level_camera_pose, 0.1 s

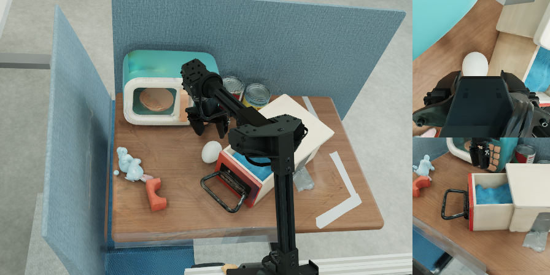R 110 671 580, 38 91 -16, 82 -41 -39, 50. Camera 749, 11 76 64, 99 -14 0
R527668395538591484582459461050

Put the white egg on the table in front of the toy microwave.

R528670395538591484582459461051
